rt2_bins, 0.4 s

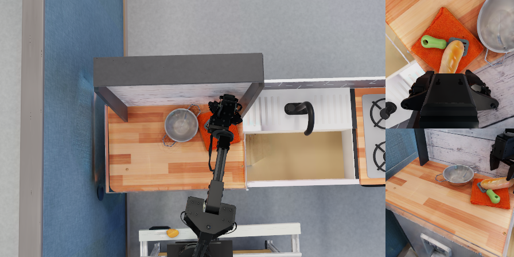R 401 -91 62, 2 -3 -100, 52 85 -1, 50. Camera 255 -2 1156, 10 0 -100, -2 -100 0

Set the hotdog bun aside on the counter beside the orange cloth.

0 124 130 129 131 127 78 0
